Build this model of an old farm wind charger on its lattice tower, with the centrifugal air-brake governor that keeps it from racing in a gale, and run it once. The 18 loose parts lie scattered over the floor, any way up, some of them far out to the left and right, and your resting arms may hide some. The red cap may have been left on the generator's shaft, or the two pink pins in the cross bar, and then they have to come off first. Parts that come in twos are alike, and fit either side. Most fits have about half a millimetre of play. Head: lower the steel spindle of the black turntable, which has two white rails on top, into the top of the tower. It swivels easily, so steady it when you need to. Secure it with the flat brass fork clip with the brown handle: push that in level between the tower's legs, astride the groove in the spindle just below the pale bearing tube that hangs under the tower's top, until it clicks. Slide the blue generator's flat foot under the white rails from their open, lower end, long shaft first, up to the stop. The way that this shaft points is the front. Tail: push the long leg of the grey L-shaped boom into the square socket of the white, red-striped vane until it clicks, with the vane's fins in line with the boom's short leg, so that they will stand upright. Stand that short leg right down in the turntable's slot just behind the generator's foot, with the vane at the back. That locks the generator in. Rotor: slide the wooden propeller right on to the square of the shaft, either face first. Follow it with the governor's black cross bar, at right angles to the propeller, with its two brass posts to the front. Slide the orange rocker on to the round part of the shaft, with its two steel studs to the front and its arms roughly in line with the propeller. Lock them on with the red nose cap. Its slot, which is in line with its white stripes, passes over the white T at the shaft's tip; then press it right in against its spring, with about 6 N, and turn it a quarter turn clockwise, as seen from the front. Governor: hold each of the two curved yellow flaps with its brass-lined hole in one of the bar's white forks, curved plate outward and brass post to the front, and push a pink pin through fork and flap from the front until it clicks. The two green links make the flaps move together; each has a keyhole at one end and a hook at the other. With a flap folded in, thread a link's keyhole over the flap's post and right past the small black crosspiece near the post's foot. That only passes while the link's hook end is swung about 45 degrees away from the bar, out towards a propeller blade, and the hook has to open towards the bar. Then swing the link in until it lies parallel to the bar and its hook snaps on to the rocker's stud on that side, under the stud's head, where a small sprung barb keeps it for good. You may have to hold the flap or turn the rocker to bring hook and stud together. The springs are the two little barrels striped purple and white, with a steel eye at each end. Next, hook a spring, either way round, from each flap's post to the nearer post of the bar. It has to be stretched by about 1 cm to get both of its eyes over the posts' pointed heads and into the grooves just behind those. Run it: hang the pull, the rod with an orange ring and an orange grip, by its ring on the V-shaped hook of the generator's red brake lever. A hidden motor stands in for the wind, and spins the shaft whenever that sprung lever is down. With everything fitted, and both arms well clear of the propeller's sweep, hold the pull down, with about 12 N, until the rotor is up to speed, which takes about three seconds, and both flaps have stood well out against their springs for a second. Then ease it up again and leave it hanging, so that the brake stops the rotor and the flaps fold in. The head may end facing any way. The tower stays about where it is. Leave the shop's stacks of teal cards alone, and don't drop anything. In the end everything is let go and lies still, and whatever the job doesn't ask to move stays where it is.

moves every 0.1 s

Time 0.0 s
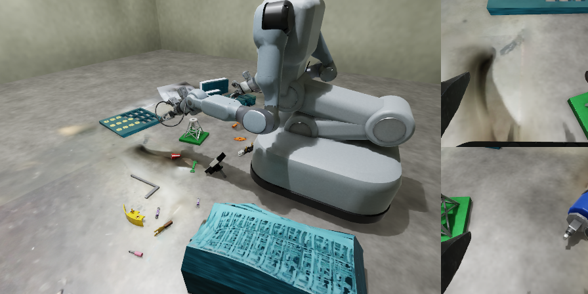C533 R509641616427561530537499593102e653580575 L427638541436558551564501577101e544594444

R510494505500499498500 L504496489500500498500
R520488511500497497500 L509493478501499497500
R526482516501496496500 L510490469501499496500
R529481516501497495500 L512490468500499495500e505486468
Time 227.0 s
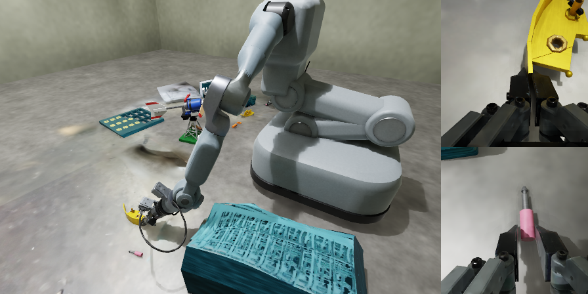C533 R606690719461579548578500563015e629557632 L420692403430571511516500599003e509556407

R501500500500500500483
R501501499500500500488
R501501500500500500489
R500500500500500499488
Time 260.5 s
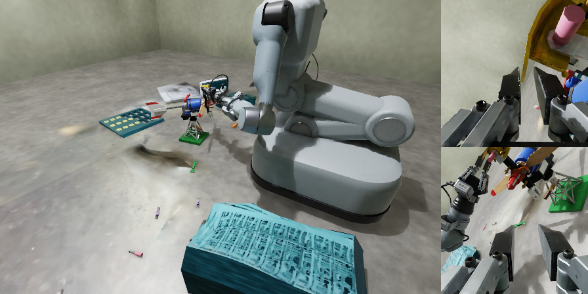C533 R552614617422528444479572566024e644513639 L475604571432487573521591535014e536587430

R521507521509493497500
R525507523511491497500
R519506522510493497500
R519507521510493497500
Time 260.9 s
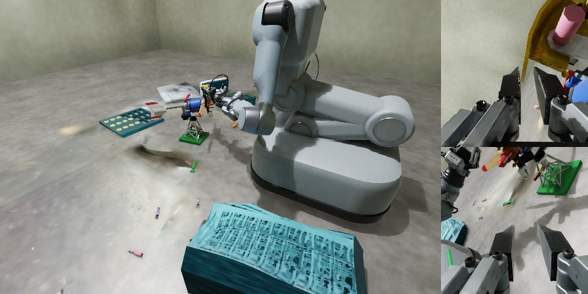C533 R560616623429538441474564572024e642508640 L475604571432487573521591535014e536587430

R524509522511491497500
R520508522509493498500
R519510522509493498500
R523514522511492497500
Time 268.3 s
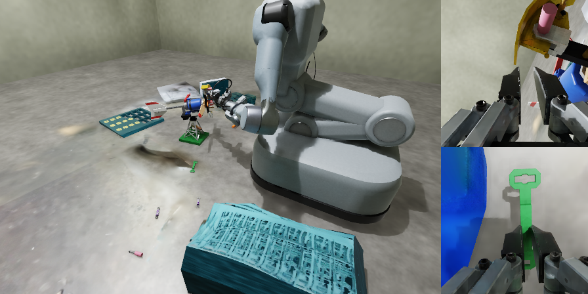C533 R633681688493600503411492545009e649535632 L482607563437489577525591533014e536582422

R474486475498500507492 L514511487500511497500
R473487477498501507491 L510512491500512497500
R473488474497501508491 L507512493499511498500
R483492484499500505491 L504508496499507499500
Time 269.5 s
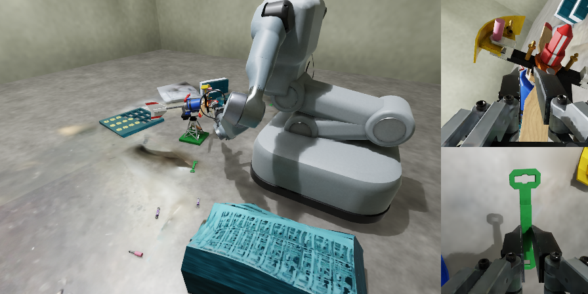C533 R604667667466594500420471552010e644512639 L491619555473495596544588517014e521568411

R485493483499500504491 L503509496499507499500
R478489481499502506491 L507510495499511497500
R473487476498502508491 L504514493498512498500
R484492483498501505491 L502509496499507499500
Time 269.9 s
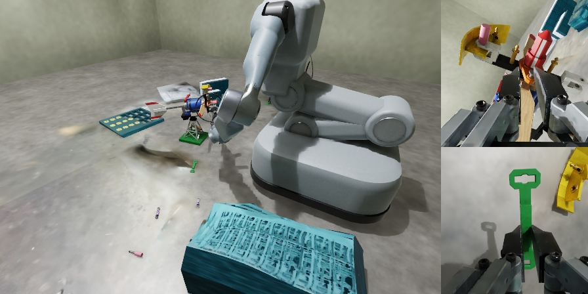C533 R596663661458591500423464553010e641508641 L493622554486496599549586511014e517567411

R485492484498501504491 L501507497499504500500
R477488482499501506491 L504506497500506499500
R472487477498502508491 L503508496499507499500
R484492483498501505491 L500506497499504500500
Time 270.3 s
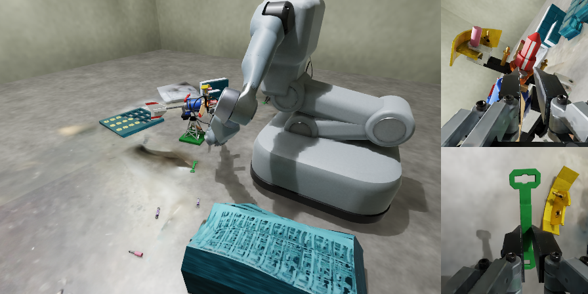C533 R587659654450587499428459556010e639505641 L494625552494497600551586506014e515567412

R483492485499501505491 L500502499
R476488483499502507491 L500500500
R471486477498502508491
R483491485499501505491
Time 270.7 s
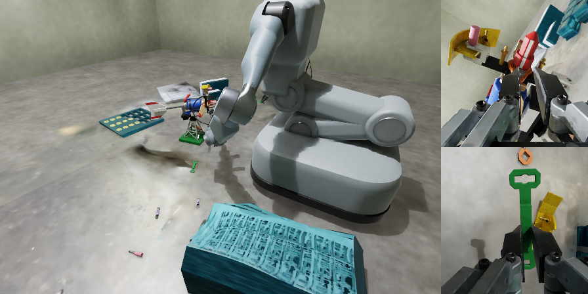C533 R579655647443582500433454558010e638504642 L494625552494497600551586506014e515566412

R482490486499501505491
R477488483499502506491
R471485478498502508491 Le493497501
R482491485498501505491 Le493496501
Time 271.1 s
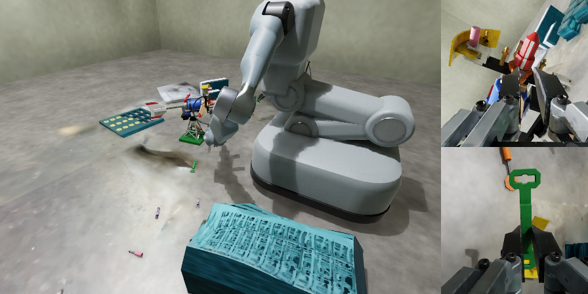C533 R570650641436577500438449560010e638504642 L494625552495497600551586506014e514566412

R482491486499501505491
R476488482499502507491
R470486476498502509491
R481491484499501506491
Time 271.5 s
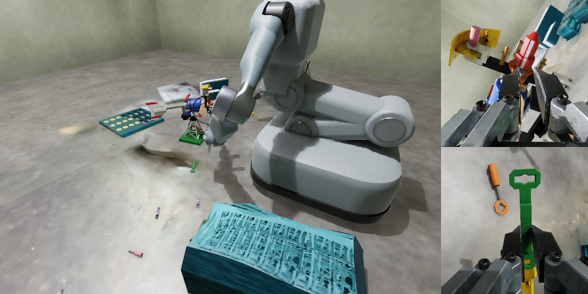C533 R562646634430571500445445562010e640506641 L494625552495497600551586505014e513566412

R481490486499502506491
R476488483499502507491
R470485476498502508491
R480490486498501505491
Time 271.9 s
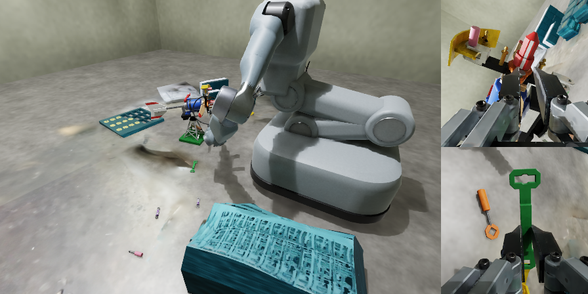C533 R553642628424565501451441565010e642509640 L494625552495497600551586505014e513566413

R480489486498501506491 Le494497501
R475487483499502508491 Le493497501
R470485477498503509491
R481490486499502505491
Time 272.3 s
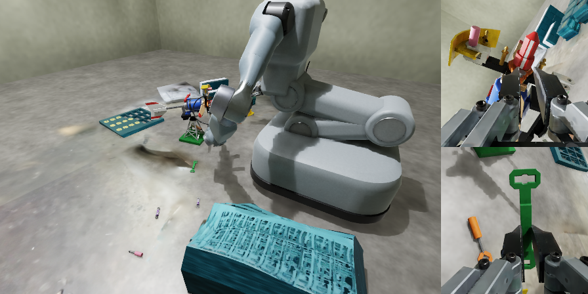C533 R545638622419559502458439567010e645514638 L494625552495497600551586505014e512565413

R481489487499501506491
R475486483499502508491
R470484478498502509491
R480489486499501505491
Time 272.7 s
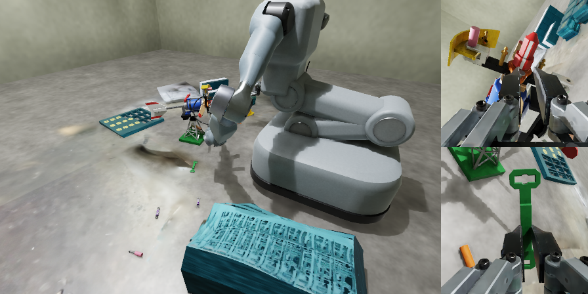C533 R536634615414550504465436568010e649522635 L494625552495497600551586505014e512565413

R481489488499502505491
R476487483499502507491
R470483478498502509491
R481489488499502506491
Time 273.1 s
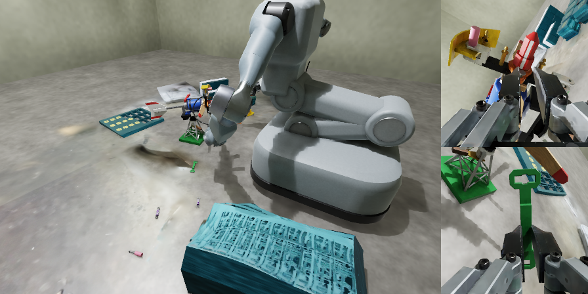C533 R527629609410543505473434570010e652531631 L494625552495497600551586505014e511565413

R481489488499502506491e508522487 Le494497501
R476487484499502507491 Le494497501
R472485478498502508491
R481489487499501506491
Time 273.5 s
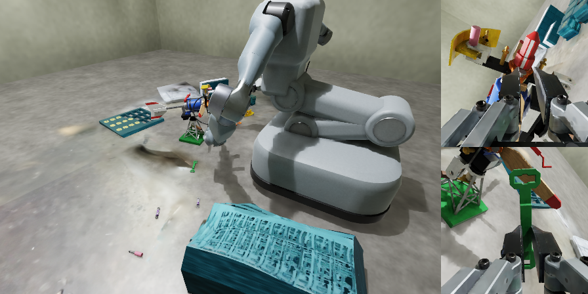C533 R519625603407536507480433571010e654540626 L494625552495497600551586506014e510564413

R482489487499501506491
R477488484499502507491
R472486480498503508491
R482490488499502505491
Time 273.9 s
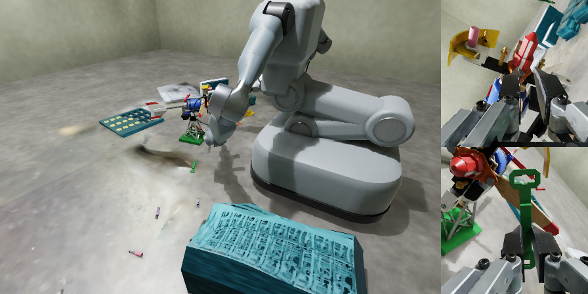C533 R510620596404527509488433573010e653552619 L495625552495497600551586505014e510564413

R483491489499501505491
R479490487499501506491
R479490486499502506491
R483493489499502505491
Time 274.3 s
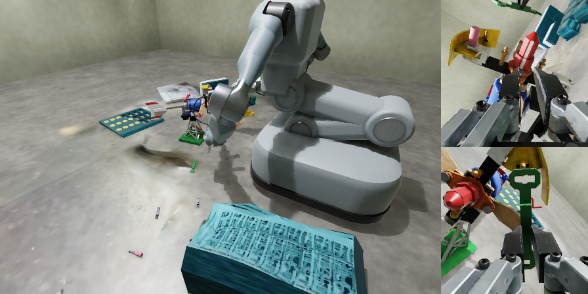C533 R502616591402519510495433574010e651561614 L494625552495497600551586505014e510564413

R488495492499501503491
R489498497
R489500500
R489500500 Le495497501
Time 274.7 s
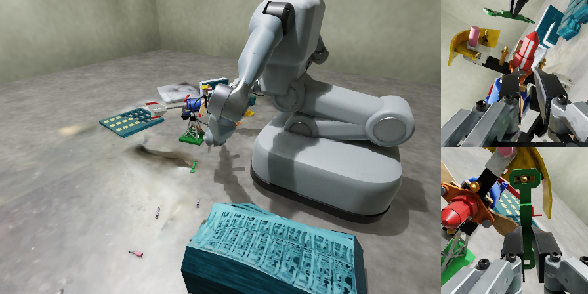C533 R498616589402518511496433574010e649565612 L494625552494497600551586506014e510564413

R491501501 Le494497501
R492501500
R492501501500500501491e497508493
R492501500
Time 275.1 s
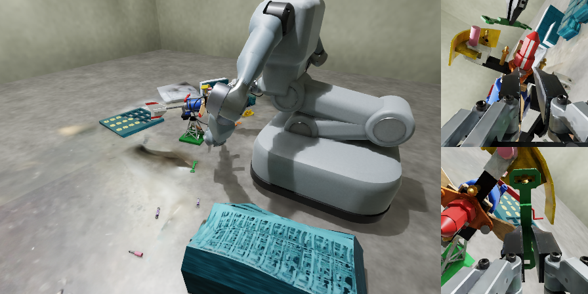C533 R495616589402517511496433574010e648568610 L494625552495497600551586505014e509564414

R495501502
R497501501
hold
hold
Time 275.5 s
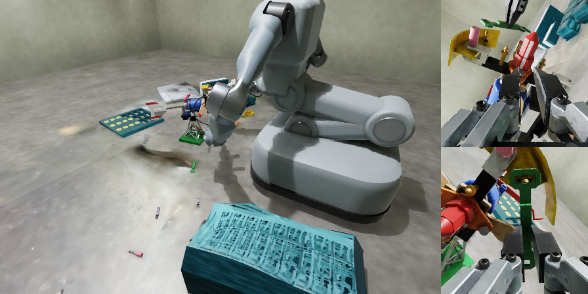C533 R494616590402517511497433574010e647569610 L494625552495497600551586505014e508564414

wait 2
R499501502501501499491
R498502504
R498500502
R499499502
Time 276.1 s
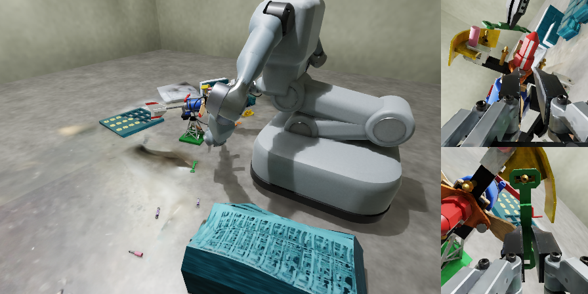C533 R493617590402518512497432574010e647569609 L494625552495497600551586505014e508564414

R498500501
R497500501
R497500501
R497501501
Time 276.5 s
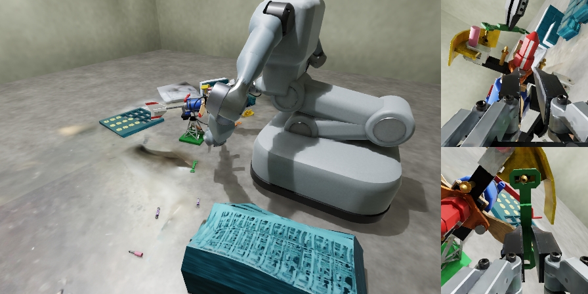C533 R492617591402518512497432574010e646570609 L494625552495497600551586505014e508564414

R497501501
R497501500
R498501500
R498501500
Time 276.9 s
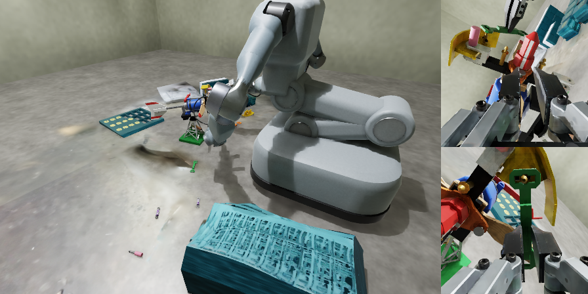C533 R491617591402518512497432574010e645570609 L494625552495497600551586505014e508564414

R498501500
R497501500
R497501500
R498501500
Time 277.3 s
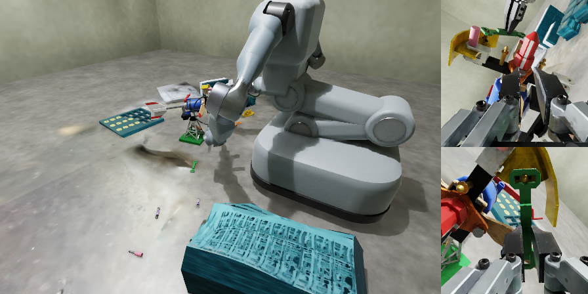C533 R490617591402518512497432574010e645571609 L494625552495497600551586505014e508564414

R497500500
R496501500
R495501501
R495501501
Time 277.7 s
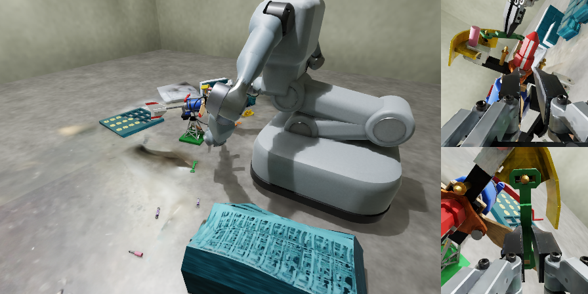C533 R489617591402518512497432574010e644572609 L494625552495497600551586505014e508564414

R495501500
R495501500
R495500500
R495500501
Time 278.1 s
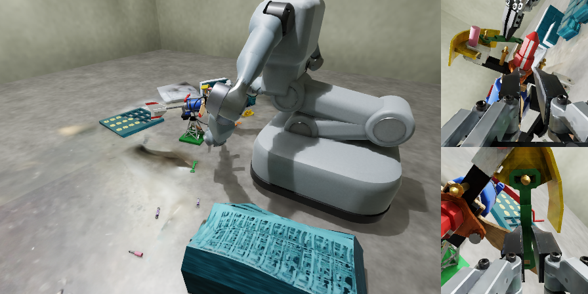C533 R487618591402518512497432574010e642573608 L494625552495497600551586505014e508564414

R495500501
R495501501
R497500500
hold
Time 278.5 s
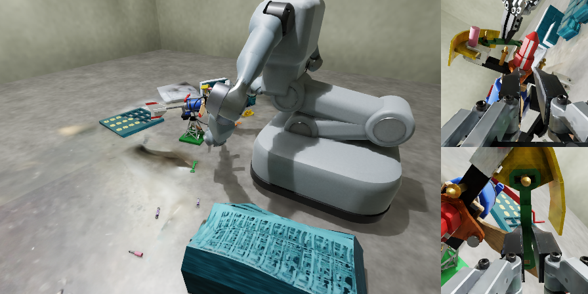C533 R485618591402518512497432574010e641574608 L494625552495497600551586505014e508564414

hold
hold
R501499500
R503499500
R503499500
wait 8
R499500500500499499491
R498500500
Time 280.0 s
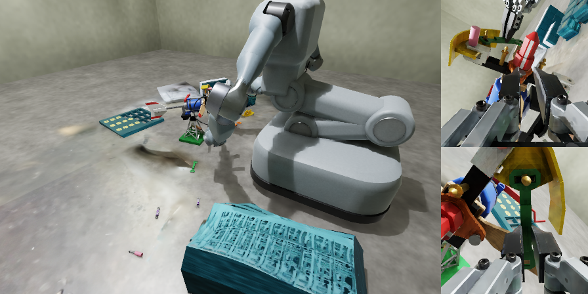C533 R486618591402518511496433574010e642574608 L494625552495497600551586505014e508564414

R498500500
R498500500
R499500498496501500491
R499501497491502500491
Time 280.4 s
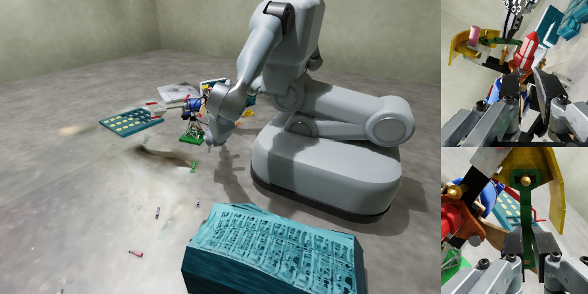C533 R486618591403519511496436576010e642574608 L494625552495497600551586505014e508564414

R499500496489502500491
R499500496490502501491
R499500495490502501491
R500501495489502501491
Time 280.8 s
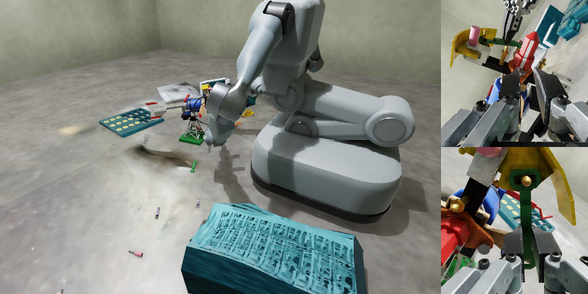C533 R486619590403520511499448585010e642575605 L494625552495497600551586505014e508564414

R500500495489502501491
R499498495489502501491
R499497495489502501491
R498497495490502501491
